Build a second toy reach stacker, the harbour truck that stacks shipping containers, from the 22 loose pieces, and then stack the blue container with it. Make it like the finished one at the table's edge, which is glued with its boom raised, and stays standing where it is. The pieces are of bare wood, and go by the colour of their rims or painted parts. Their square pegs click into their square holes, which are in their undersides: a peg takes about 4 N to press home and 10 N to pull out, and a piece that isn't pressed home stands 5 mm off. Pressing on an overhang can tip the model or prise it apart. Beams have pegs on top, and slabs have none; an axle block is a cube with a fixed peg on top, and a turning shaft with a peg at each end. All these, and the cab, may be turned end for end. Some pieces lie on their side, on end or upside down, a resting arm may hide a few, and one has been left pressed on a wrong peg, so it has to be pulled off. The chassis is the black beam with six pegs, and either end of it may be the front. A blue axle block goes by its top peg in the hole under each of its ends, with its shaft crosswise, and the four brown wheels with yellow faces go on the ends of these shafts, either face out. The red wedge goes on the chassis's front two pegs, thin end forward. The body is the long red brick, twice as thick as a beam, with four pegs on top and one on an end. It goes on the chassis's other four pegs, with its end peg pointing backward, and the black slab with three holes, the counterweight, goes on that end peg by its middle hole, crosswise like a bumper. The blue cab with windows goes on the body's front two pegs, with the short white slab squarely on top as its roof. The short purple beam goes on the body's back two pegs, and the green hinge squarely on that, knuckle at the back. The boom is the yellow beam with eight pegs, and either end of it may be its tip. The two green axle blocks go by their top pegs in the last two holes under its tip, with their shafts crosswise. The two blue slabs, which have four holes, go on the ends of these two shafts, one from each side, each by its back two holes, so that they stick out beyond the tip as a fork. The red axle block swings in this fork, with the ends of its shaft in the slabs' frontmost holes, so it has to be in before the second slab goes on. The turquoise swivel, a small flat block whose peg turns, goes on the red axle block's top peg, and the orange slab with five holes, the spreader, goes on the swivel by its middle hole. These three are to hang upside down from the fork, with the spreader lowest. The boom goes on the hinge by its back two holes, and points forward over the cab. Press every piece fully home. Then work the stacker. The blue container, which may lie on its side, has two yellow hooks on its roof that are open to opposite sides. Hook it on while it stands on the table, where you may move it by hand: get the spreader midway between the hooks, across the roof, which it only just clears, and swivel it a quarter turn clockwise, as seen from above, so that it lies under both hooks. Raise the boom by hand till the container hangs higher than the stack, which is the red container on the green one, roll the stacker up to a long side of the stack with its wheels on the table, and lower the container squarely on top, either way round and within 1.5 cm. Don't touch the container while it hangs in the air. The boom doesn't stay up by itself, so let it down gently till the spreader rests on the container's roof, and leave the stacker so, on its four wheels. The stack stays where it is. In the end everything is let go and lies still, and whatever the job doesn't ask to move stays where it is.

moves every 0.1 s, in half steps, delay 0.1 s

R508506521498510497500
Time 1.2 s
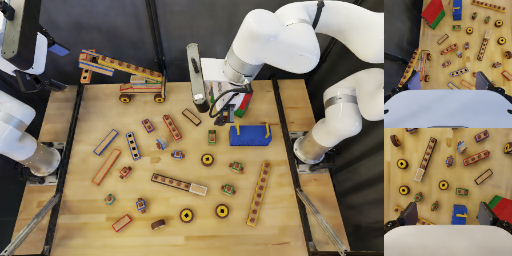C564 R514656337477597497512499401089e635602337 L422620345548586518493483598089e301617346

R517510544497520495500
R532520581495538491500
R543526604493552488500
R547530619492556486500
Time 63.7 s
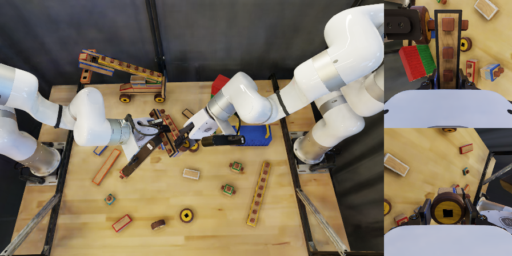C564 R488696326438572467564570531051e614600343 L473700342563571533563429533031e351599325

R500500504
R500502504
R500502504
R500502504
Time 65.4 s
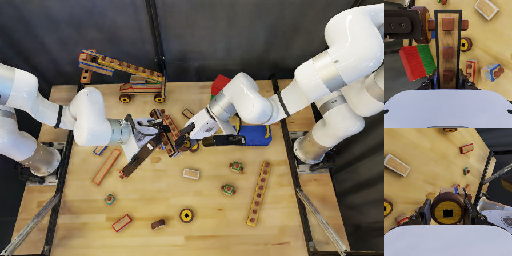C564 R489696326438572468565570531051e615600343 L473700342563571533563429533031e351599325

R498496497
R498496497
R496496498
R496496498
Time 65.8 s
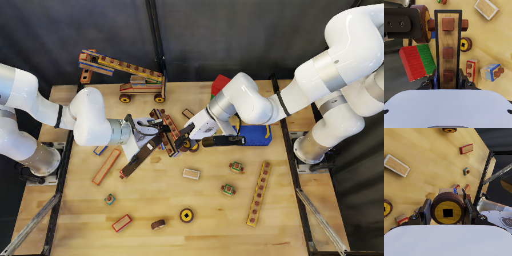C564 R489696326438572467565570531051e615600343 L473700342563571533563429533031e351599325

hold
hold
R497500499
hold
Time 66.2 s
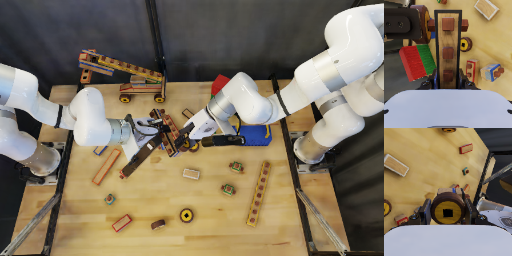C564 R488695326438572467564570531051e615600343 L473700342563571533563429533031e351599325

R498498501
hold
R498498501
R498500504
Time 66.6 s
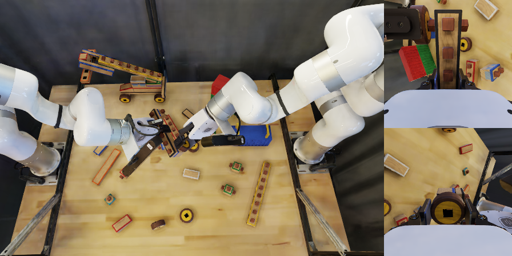C564 R488695326438572467564570531051e614600343 L473700342563571533563429533031e351599325

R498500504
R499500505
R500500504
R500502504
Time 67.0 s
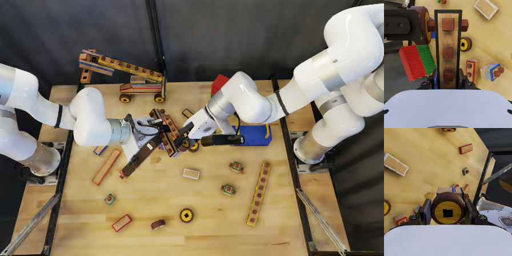C564 R488695327438571467564570531051e614600343 L473700342562571533563429533031e351599325

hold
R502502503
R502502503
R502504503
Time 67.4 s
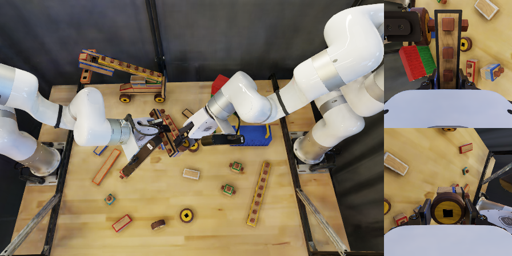C564 R488696327438571467564570531051e614600343 L473700342562571533563429533031e351599325

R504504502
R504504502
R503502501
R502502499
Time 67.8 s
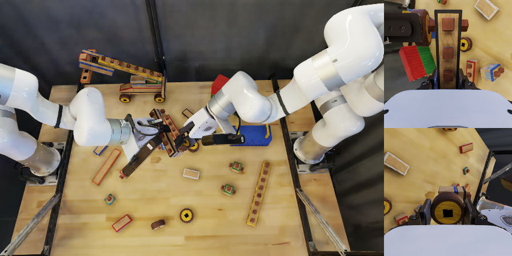C564 R488696327438571467564570531051e614600343 L473700342563571533563429533031e351599325

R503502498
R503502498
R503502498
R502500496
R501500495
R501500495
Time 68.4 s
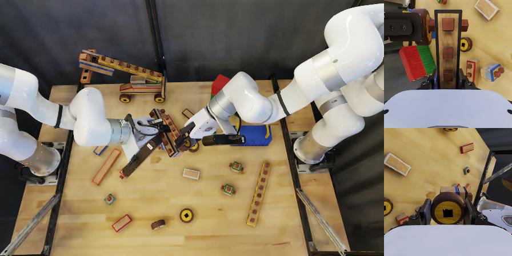C564 R489696327438571467564570531051e614600343 L473700342563571533563429533031e351599325

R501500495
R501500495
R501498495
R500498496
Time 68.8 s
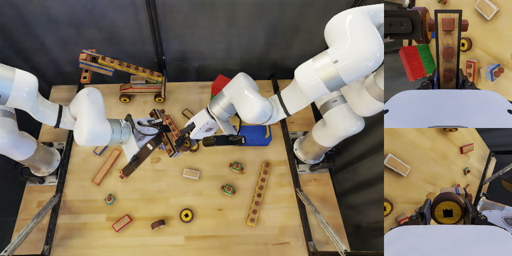C564 R489696327438572467564570531051e615600343 L473700342563571533563429533031e351599325

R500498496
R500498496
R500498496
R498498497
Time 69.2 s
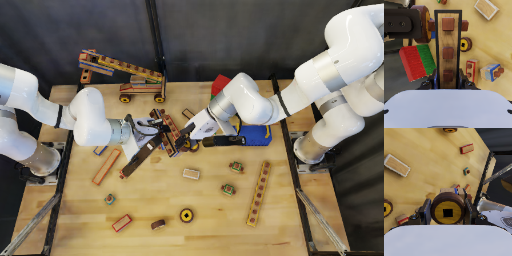C564 R489696326438572467564570531051e615600343 L473700342563571533563429533031e351599325

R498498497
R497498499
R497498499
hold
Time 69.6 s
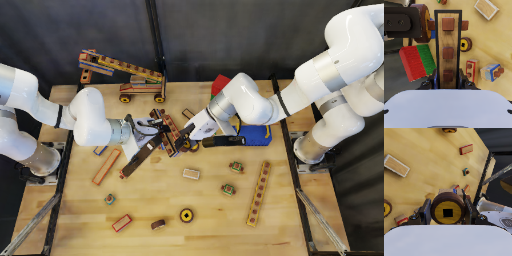C564 R489696326438571467564570531051e615600343 L473700342563571533563429533031e351599325

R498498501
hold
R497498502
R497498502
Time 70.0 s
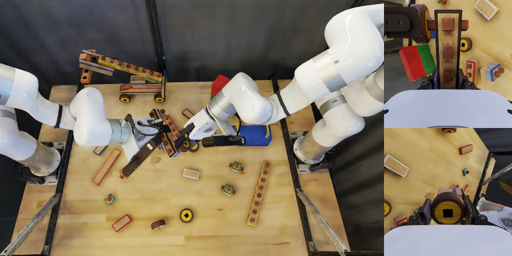C564 R488695326438571467564570531051e615600343 L473700342563571533563429533031e351599325

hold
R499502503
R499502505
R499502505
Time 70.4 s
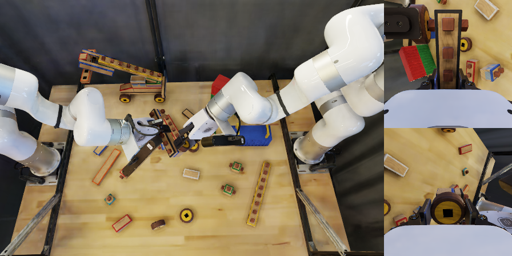C564 R488695326438571467564570531051e614600343 L473700342563571533563429533031e351599325

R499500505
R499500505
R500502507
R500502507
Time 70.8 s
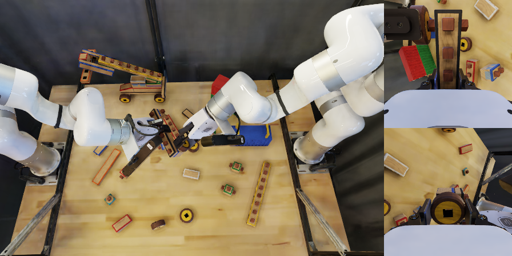C564 R488695326438571467564570531051e614600343 L473700342562571533563429533031e351599325

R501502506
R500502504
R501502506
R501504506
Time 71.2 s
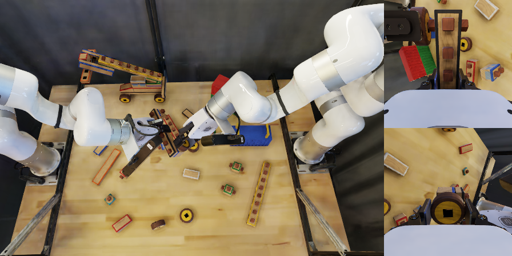C564 R488695327438571467564570532051e614600343 L473700342563571533563429533031e351599325

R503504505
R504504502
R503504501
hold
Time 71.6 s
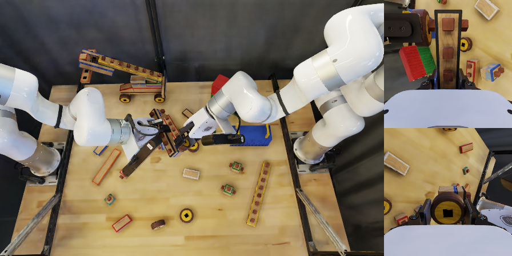C564 R488696327438571467564570531051e614600343 L473700342563571533563429533031e351599325

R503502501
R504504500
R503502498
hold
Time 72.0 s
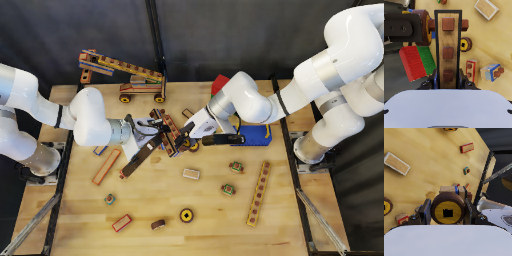C564 R488696327438571467564570531051e614600343 L473700342563571533563429533031e351599325

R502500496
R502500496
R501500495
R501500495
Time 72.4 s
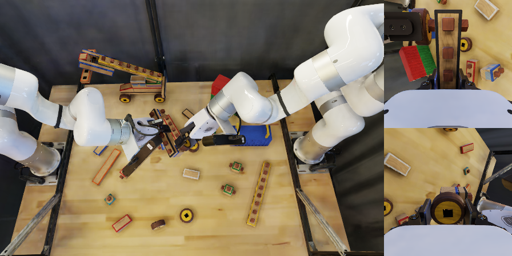C564 R489696327438571467564570531051e614600343 L473700342563571533563429533031e351599325

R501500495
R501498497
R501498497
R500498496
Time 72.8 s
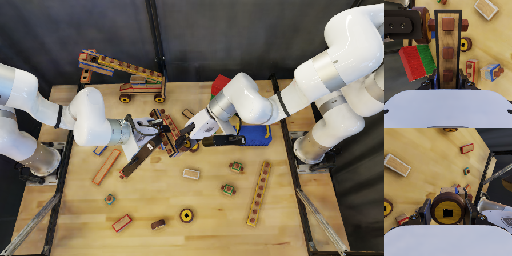C564 R489696327438572467564570531051e614600343 L473700342563571533563429533031e351599325

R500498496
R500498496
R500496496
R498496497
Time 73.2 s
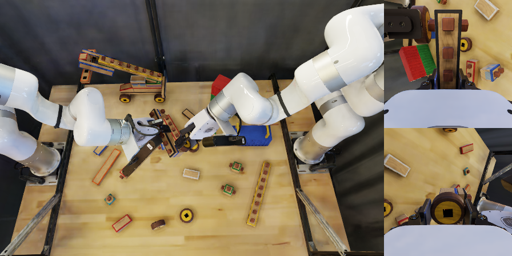C564 R489696326438572468564570531051e615600343 L473700342563571533563429533031e351599325

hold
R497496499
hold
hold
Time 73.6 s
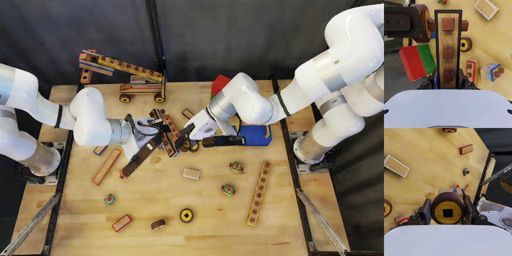C564 R489696326438572467564570531051e615600343 L473700342563571533563429533031e351599325

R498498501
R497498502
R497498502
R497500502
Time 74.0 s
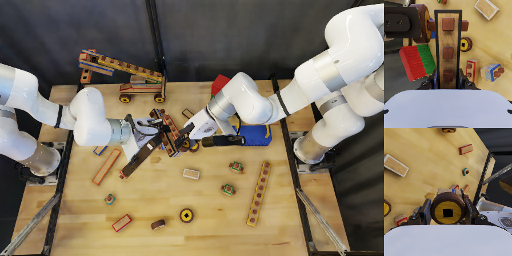C564 R488695326438571467564570531051e615600343 L473700342563571533563429533031e351599325

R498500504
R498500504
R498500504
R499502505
